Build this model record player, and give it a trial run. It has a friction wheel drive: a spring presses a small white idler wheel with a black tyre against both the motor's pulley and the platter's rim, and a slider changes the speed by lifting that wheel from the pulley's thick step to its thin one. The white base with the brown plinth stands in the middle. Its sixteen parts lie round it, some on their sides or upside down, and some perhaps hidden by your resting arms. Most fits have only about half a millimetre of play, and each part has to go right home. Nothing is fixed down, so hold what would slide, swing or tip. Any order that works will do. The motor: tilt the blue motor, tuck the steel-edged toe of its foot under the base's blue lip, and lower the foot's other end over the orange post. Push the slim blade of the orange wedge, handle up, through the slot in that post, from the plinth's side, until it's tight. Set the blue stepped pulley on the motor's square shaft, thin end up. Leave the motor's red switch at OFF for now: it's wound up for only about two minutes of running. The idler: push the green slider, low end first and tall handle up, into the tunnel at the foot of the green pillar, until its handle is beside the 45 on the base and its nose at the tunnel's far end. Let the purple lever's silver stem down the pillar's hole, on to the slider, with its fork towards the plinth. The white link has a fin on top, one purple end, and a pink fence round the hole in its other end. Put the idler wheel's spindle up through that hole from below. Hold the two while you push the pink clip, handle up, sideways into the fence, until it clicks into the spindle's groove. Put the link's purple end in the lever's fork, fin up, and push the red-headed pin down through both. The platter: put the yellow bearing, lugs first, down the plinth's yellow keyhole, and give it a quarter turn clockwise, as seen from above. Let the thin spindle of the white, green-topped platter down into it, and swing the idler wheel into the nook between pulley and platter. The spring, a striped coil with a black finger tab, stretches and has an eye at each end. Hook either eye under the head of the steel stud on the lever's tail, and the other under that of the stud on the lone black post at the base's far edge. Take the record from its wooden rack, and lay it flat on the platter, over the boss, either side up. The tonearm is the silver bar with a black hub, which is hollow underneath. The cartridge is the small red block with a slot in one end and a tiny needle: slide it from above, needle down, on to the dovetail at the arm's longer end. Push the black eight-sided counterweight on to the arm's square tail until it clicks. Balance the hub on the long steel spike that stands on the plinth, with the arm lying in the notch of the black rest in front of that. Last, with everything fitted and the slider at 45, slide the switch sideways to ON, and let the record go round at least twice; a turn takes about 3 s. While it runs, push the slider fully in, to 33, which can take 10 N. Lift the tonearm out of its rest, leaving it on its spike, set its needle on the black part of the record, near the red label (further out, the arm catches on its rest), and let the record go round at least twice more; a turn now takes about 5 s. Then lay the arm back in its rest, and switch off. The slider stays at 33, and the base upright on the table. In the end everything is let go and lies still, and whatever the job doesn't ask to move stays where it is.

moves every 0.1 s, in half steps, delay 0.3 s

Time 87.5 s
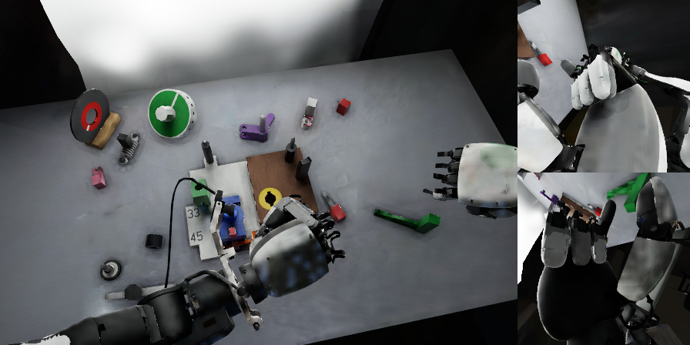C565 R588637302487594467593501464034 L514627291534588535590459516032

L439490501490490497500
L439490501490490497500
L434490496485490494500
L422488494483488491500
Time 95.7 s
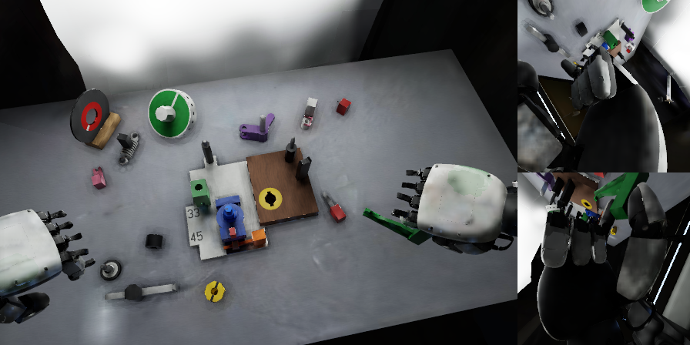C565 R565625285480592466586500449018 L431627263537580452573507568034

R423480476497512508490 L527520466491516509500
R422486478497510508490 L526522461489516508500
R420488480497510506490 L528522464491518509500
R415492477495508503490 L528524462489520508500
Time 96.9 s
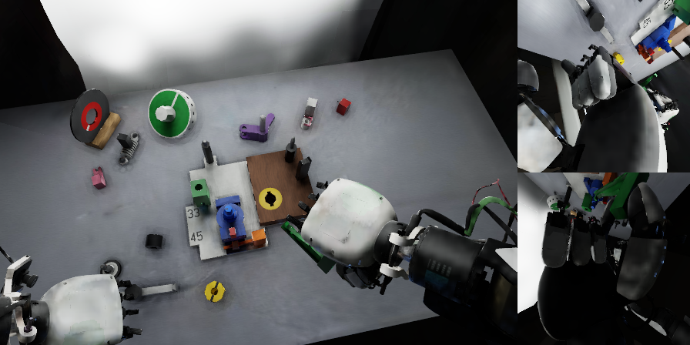C565 R526620274467588465568496427018 L440638244502572431586535538034

R413510501505510497490
R411514503505514497490
R413516501505512497490
R413520503505514497490
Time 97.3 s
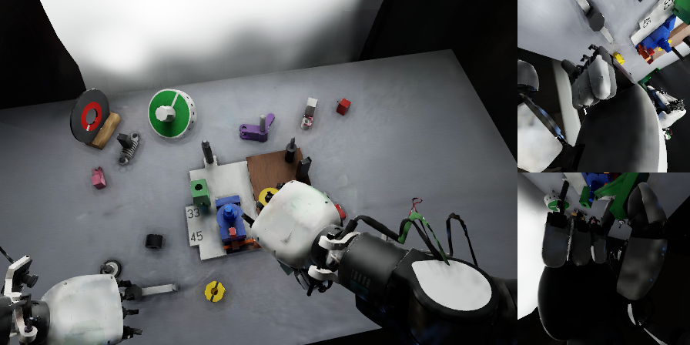C565 R512622274466588468562495421018 L440638244502572431586535538034

R414526505507520497490
R420528506507520497490
R426538505505520497490
R435544504503522496490
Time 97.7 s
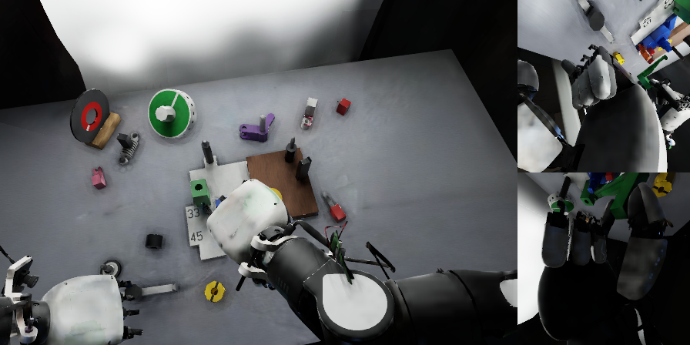C565 R500624276465590474552496415018 L440638244502572431586534538034

R444542508505520495490
R462526500503510496490
R472526498501508496490
R480528499501510496490
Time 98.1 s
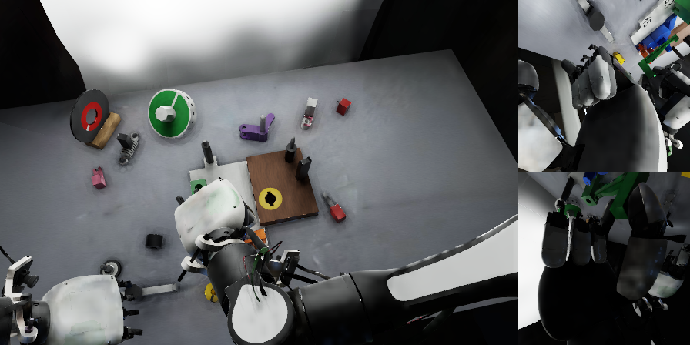C565 R486631280462591485535499406018 L440638244502572431586534538034

R487530504503512496490
R488526502503510496490
R488522498501506496490
R490518498500504498490
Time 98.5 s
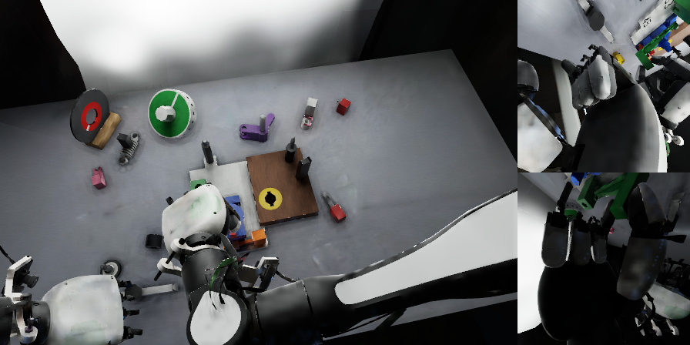C565 R482636281464592489528499404018 L440638244502572431586534538034

R492516501500504498490
R494514501500506498490
R492514501500506498490
R492512499
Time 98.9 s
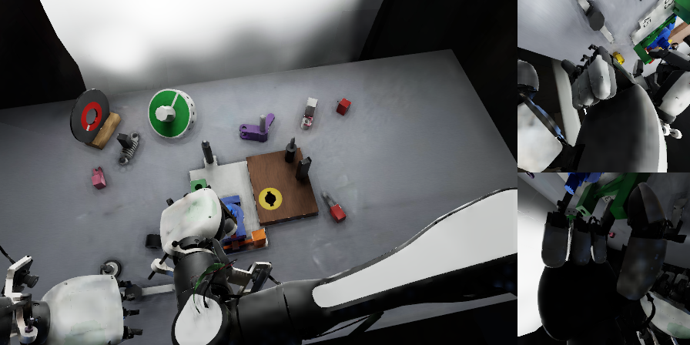C565 R480640281465593491524499403018 L440638244502572431586534538034

R494506499
hold
hold
hold
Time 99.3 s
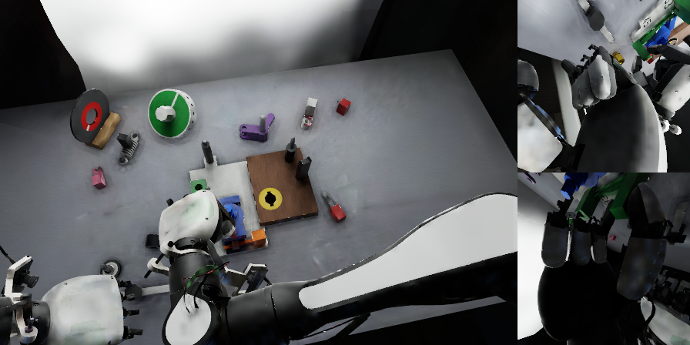C565 R479642281466594492521499402018 L440638244502572431586534538034

R499504504
R497510508502500502490
R499508506
R501510506502500502490
R501510508
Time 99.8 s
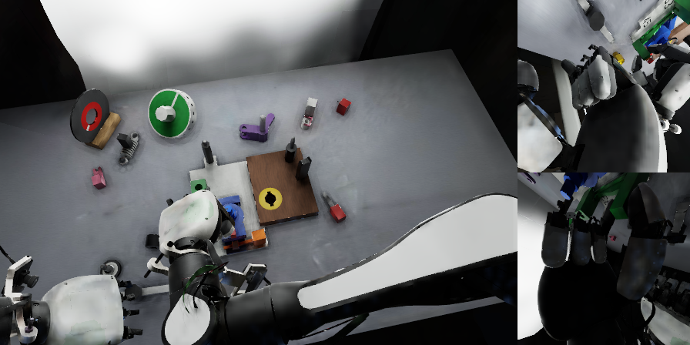C565 R479643282466594492520499402018 L440638244502572431586534538034

R501508508
R501504504
hold
hold
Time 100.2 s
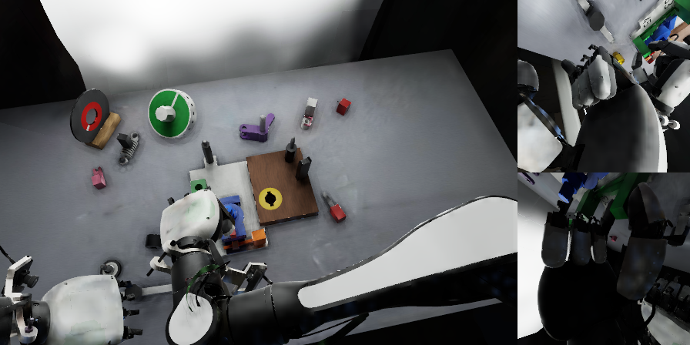C565 R479644283465593493520501402018 L440638244502572431586534538034

hold
R496500499
R494500499502498502490
R496500499
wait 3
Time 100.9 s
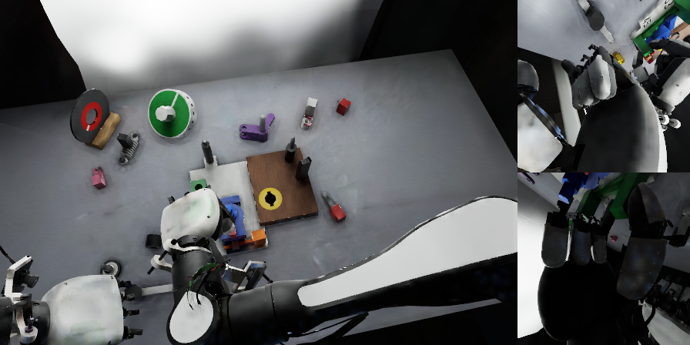C565 R479644283464593494520501402018 L440638244502572431586534538034

R498500502
R495498505
R497498506
R499498508
R498500510
R498500512
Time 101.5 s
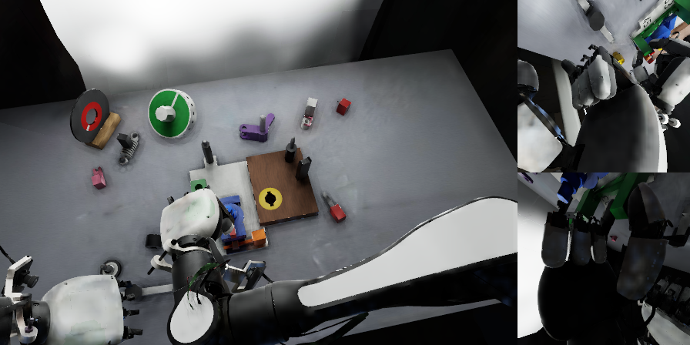C565 R478645283464593493521501402018 L440638244502572431586534538034

R500500516
R500500500
hold
hold
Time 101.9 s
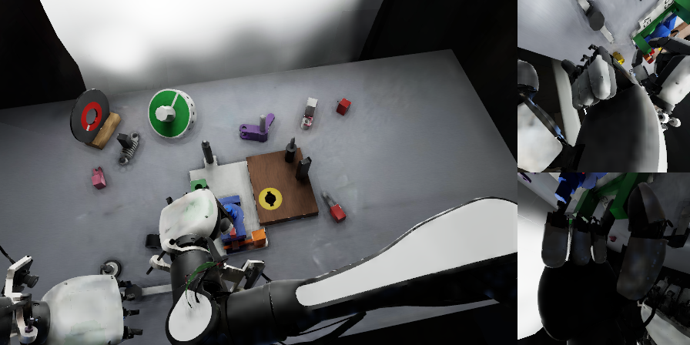C565 R478645283465593493521500402018 L440638244502572431586534538034

R499498504
R499498504
R502496500
R505496497
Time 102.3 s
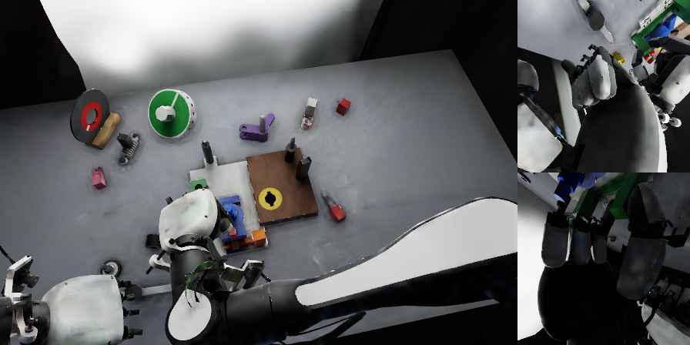C565 R478645283464593492521500402018 L440638244502572431586534538034

R505496497
R504498499
hold
hold
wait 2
